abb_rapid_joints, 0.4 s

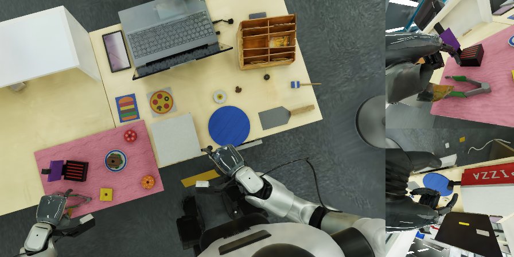R joints -5 0 44 -96 74 15 29, 279 -5 97, 18 30 -94, 94 22 25, 71, tips 23 94 133, 19 171 137, 2 107 74, -20 110 78, -39 109 74. L joints -36 64 -71 -54 -20 24 -31, 313 541 65, 3 4 -100, -97 26 -2, 59, tips 55 -100 121, 64 -166 128, 28 -105 68, 7 -114 72, -12 -119 68. Camera 348 44 1263, 6 -2 -100, -34 -94 0
T_ROB_R: MoveAbsJ [-5.0,0.3,43.6,-96.3,74.4,14.6,29.3], vmax, fine, tool0;
T_ROB_R: g_MoveTo 70.8;
T_ROB_R: Set_thumb [23.2,93.9,132.8];
T_ROB_R: Set_index [18.8,170.9,136.9];
T_ROB_R: Set_middle [2.0,107.1,74.2];
T_ROB_R: Set_ring [-19.5,110.1,77.7];
T_ROB_R: Set_little [-39.5,108.7,74.3];
T_ROB_L: MoveAbsJ [-36.0,64.4,-71.1,-54.1,-20.4,23.9,-31.0], vmax, fine, tool0;
T_ROB_L: g_MoveTo 58.9;
T_ROB_L: Set_thumb [55.2,-100.3,121.3];
T_ROB_L: Set_index [63.7,-166.2,128.3];
T_ROB_L: Set_middle [28.4,-105.1,67.5];
T_ROB_L: Set_ring [7.3,-114.2,72.0];
T_ROB_L: Set_little [-12.4,-119.3,68.1];

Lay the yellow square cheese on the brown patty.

T_ROB_R: g_MoveTo 73.1;
T_ROB_R: Set_index [18.8,170.8,136.9];
T_ROB_L: MoveAbsJ [-34.1,64.6,-69.1,-54.4,-21.1,23.2,-31.3], vmax, fine, tool0;
T_ROB_L: g_MoveTo 64.8;
T_ROB_L: Set_thumb [55.2,-100.9,121.0];
